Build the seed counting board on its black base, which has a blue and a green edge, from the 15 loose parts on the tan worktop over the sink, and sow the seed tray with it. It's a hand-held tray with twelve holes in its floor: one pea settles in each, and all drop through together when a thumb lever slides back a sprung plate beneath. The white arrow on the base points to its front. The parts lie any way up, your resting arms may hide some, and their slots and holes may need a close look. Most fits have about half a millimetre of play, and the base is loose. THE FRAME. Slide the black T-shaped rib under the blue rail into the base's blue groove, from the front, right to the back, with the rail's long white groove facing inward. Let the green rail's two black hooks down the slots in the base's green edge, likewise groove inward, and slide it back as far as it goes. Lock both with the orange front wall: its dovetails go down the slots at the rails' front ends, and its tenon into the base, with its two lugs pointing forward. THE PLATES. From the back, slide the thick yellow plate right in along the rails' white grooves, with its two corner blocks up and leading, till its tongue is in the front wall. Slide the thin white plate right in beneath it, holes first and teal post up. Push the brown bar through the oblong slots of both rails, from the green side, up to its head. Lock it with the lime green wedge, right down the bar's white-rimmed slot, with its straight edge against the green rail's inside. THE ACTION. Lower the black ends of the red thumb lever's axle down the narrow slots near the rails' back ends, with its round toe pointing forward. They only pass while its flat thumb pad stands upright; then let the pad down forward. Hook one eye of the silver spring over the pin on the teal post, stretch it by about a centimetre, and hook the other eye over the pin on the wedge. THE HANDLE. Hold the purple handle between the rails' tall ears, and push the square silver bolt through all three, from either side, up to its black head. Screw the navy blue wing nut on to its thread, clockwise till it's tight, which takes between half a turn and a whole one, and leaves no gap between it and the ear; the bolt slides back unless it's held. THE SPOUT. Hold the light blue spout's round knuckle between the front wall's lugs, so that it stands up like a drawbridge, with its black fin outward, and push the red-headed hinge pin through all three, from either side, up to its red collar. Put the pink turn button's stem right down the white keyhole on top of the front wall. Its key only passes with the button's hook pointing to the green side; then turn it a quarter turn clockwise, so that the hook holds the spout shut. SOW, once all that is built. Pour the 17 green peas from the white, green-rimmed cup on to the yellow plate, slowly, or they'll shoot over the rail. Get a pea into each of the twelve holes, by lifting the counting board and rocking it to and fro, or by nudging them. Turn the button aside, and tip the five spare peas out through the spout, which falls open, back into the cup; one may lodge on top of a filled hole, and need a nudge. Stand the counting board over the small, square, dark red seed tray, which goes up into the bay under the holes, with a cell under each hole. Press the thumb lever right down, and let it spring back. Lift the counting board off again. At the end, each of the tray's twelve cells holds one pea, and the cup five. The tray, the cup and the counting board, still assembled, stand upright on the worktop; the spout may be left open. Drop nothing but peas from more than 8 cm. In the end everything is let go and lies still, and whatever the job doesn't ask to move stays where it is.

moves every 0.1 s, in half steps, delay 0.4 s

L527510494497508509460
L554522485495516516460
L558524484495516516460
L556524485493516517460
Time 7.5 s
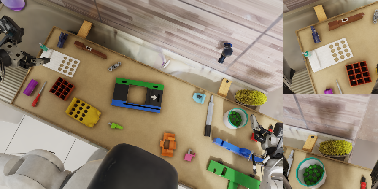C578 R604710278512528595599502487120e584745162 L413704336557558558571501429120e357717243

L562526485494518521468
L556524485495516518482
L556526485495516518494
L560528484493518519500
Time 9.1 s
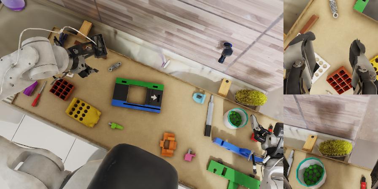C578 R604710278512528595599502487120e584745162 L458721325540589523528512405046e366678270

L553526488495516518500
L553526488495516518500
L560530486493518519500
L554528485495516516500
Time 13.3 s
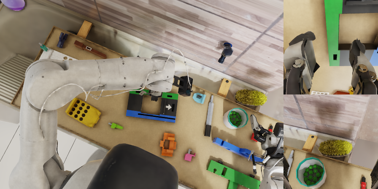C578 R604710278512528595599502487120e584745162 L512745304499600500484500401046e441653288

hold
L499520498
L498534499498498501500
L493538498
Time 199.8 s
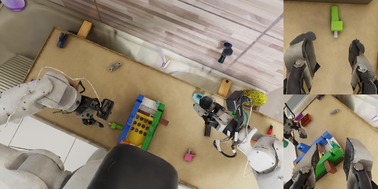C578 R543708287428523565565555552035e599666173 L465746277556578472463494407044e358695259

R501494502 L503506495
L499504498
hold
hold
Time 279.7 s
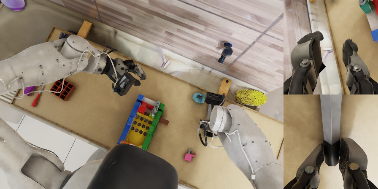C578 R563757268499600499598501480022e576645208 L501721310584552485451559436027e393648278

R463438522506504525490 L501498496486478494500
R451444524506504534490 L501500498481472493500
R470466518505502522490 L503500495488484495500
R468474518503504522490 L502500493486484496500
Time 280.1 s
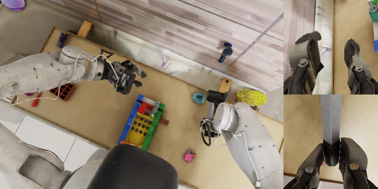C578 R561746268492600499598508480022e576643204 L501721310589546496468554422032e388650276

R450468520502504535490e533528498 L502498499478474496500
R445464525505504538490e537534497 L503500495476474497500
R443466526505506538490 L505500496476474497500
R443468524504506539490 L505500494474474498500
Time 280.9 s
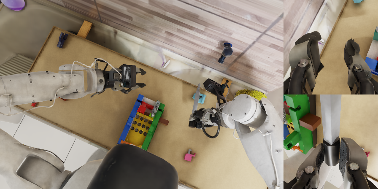C578 R542730276449586505583550475022e586650200 L502721311589542517505528404032e383651274

R446478523504506539490 L507498496470480499500
R446480521504504539490 L507500496469480501500
R445484519504504539490 L505500496469482501500
R448506520503504537490 L505500496469484501500
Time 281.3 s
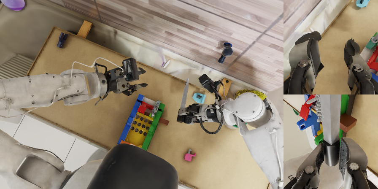C578 R531724280427568509564572474022e590657202 L502721311586546524523507403032e383651273

R453524517502504533490 L506500500471484501500
R469524509500502519490e510542520 L504498501483492499500
R485510500498500507490 L504500501479492500500
R496496501 L506502498468486499500
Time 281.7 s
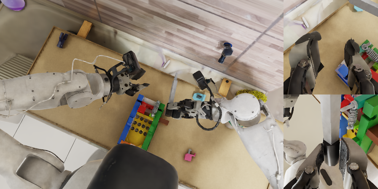C578 R520721284412545514541588475022e594664205 L503721310582552524537484409032e384651273

R499496502 L508498500466488500500
R499496502 L506500500465488500500
R499496502 L507498502466488498500
R499496502 L506502500466490498500
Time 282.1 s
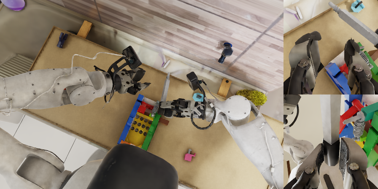C578 R515724286407534515530592474022e596671209 L504721309580557521545467417032e385651274

L508502500464492499500
L508500500463492497500
L508500500465494496500
L508502500465494496500
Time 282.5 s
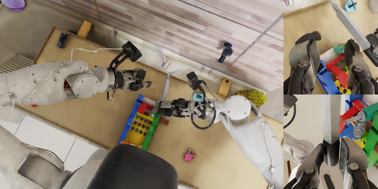C578 R515724286407534515530592474022e596671209 L505721309578561512552446434032e386651276

L509502501463494495500
L508504500463496495500
L509504501465496494500
L510504499464496492500
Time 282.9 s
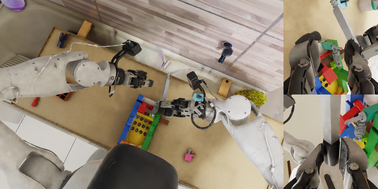C578 R515724286407534516529592474022e596671209 L506721308579561500554430454032e388653279

L512506498464498490500
L514506498464498490500
L514508498473498494500
L512508498484500496500
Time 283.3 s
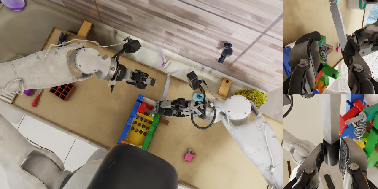C578 R515724286407534516529592474022e596671209 L508722307582555486552417477032e390656283

L511506496489500497500
L510504499489500497500
L510504497489500497500
L510506499491500497500
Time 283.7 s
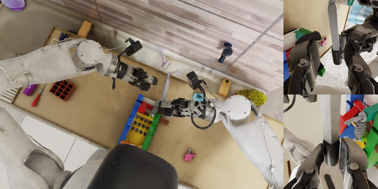C578 R515724286407534515529592474022e596671209 L510722306585546476547412497032e392660287

L510504497493500496500
L506504498
L502502499
hold
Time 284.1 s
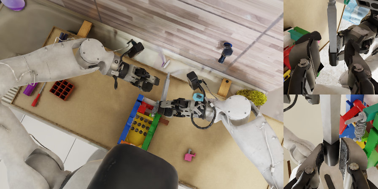C578 R515724286407534515529592474022e596671209 L512723305586542472545411505032e394662289

hold
L518508497
L529514493
L528516489
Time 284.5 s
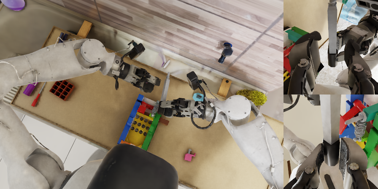C578 R515724286407534515529592474022e596671209 L513723305587540471544410507032e395663290

L523512493
L514506498
L512506498
L512506498
L511506496
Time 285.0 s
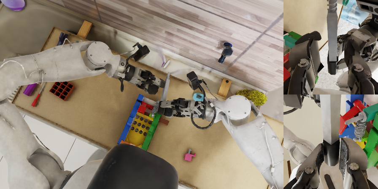C578 R515724286407534515529592474022e596671209 L518726304587540471544410507032e399663291

L510504497
L510504497
L508504498
L508504500
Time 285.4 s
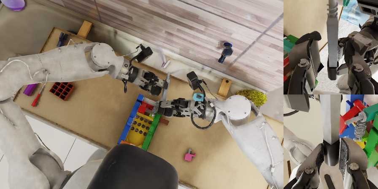C578 R515724286407534515529592474022e596671209 L520727303587540471544410507032e401663292

L510504499
L506502500
hold
L501500502501500502468
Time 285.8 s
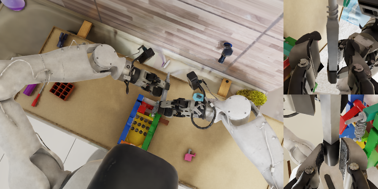C578 R515724286407534515529592474022e596671209 L522728302587540471544410507032e403664293

L500500500501500502468
L502500499500500500480
L500500500500500500486
L500500500500500500486
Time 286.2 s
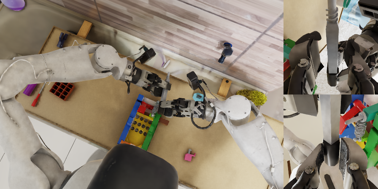C578 R515724286407534515529592474022e596671209 L523728302587540471544410507026e403664293

L500500500500500500486
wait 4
R499500498500500500518
R499500498500500500518
R500500500500500500515
hold
hold
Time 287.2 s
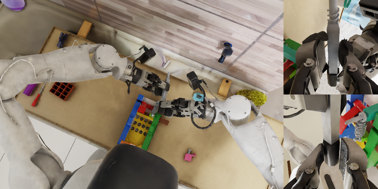C578 R515724286407534515529592474022e596671209 L523728302587541471544411507014e404664293

hold
hold
R528490496
R556480491
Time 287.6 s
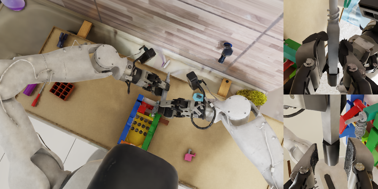C578 R515724286407534515529592474038e596671209 L523728302587541471544411507014e404664293

R543486497
R523492501510504486500
R516494497519502473500
R512488498524502470500 L502500508503492495490
R508492498524502470500 L503502516507486488490
R505492496523500472500 L499504509504492493490
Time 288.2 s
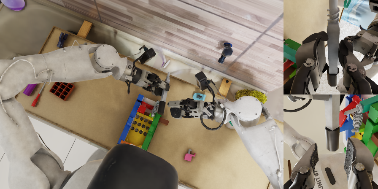C578 R522721285408535516531592476038e597670205 L523728302587541471544411507014e403664293

R503492497525500473500 L496506501
R503494497527500473500
R501494496525500473500
R501492498525500473500
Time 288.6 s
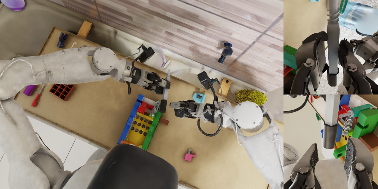C578 R524720285418551525550586490038e596664198 L523728304590537477539408506014e402665293

R501494498528498475500
R501494498530496474500e503498470
R499494496528496477500
R497492497529496479500
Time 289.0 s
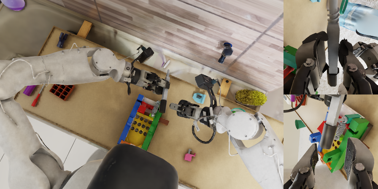C578 R525719286429560537566575505038e595660192 L523728304590537478539408507014e402665293

R499494496530494476500
R499496496529494479500
R499496496529494479500
R499496496529492479500
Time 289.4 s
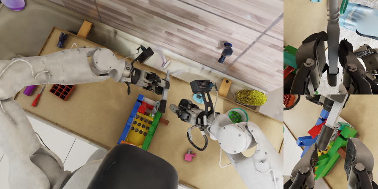C578 R526718286440563549578558521038e595659186 L523728304590537478539408507014e402665293

R497496497530490480500
R499496498530490482500
R499498496530488480500
R497496497530488480500
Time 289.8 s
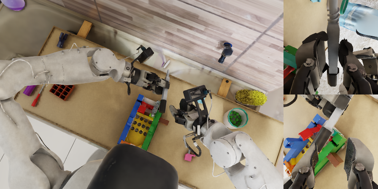C578 R526717286448560561585538535038e595658182 L523728304590537478539408507014e402665293

R497496497528486483500
R497498497528486483500
R497498497528486483500
R497498497526484484500
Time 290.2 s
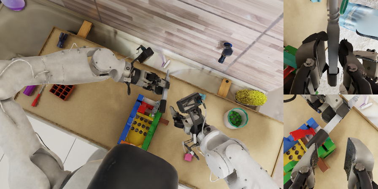C578 R526716286451553570586515548038e596660178 L523728304590537478539408507014e402665293

R499498498527482485500
R499500498527482485500e512524492
R499502496524482484500
R497500497524480484500
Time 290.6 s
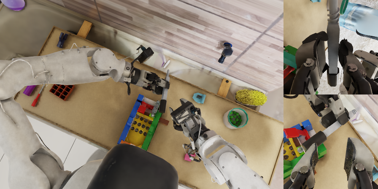C578 R526715286450543575581492558038e597662176 L523728304590537478539408507014e402665293

R498500499524478484500
R500500500522478485500
R502500501522478485500
R502500501522478485500
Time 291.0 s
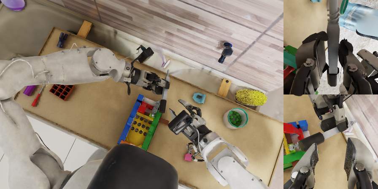C578 R525714286444534576569469565038e599665175 L523728304590537478539408507015e402665293

R502500501522478483500
R500500500519476481500
R498500501517474482500
R499500502517474482500
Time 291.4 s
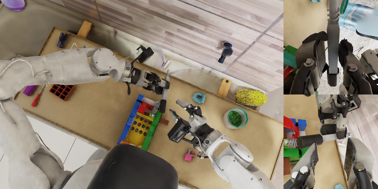C578 R525713286435528571552449568038e600667176 L523728304590537478539408507015e402665293

R501500502517474482500
R500500500517472480500
R499500502514472479500
R499500502512472479500
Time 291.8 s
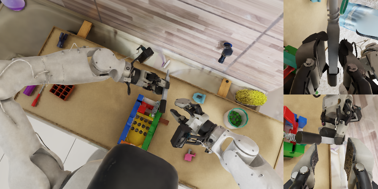C578 R525712286426527562532433567038e600666179 L523728304590537478539408507015e402665293

R498500501512472479500e493488531
R499500502512472478500
R497498503510472478500
R497500503509472476500
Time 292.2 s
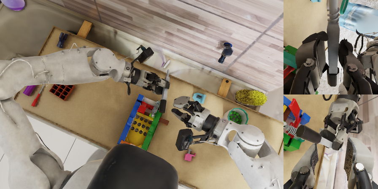C578 R524712286418531549508422563038e598663184 L523728304590537478539408507015e402665293

R498500501509472474500
R498500501506472473500
R497500503504474474500
R497500503504474474500
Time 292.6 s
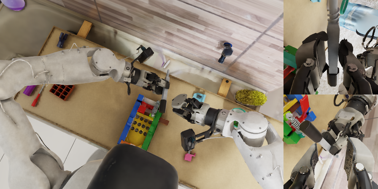C578 R524712286415541534482418555038e595659191 L523728304590537478539408507015e402665293

R496500501502474472500
R496502501501476470500
R496502501501476470500
R496500501501478468500
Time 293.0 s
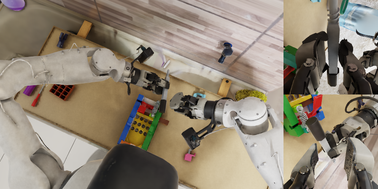C578 R524711286419556519457422545038e589654198 L523728304590537478539408507015e402665293

R495500504500480466500
R494502502498480467500
R494504502496480466500
R494506502498488473500
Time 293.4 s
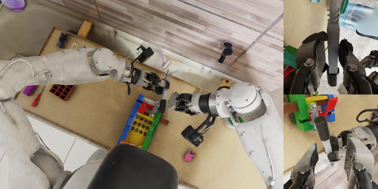C578 R523712285430572505434433535038e581648205 L523728304590537478539408507015e402665293

R492508502499494484500
R496510499498494486500
R496510499498494486500
R494508500500494485500
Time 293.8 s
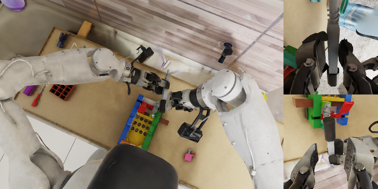C578 R522713285449586495416451525038e571643211 L523728304590537478539408507015e402665293

R496506499499496490500
hold
hold
hold
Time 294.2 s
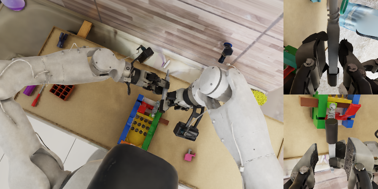C578 R521714285458591493411461522038e566641213 L523728304590537478539408507015e402665293

hold
R494518500
R487530498502500501500
R483534493
R488524493
R493514496
